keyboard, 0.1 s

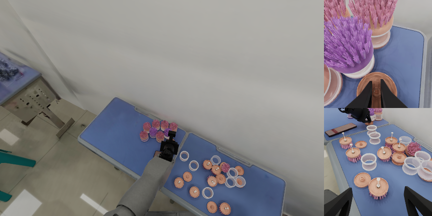R 354 835 -36, -45 38 81, 88 0 48, 66. L 60 953 385, 17 67 72, 97 0 -23, 11. Base. Camera 972, 0 83 56, 100 0 0

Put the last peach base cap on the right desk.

L> d2 r1 x8
